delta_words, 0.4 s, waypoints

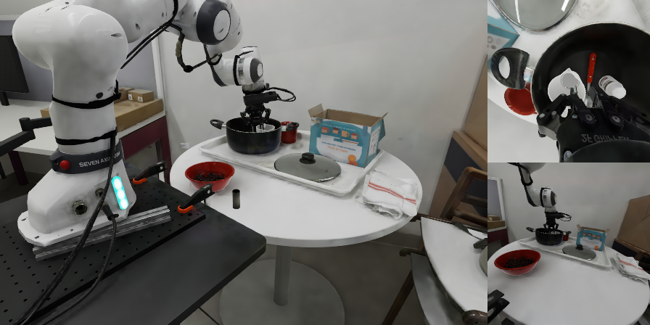R 57 402 1253, 10 99 2, -98 10 -19, 36. Camera 482, 0 40 91, 100 0 0

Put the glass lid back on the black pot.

R right 4 up 52 near 10 cw 1 open 1
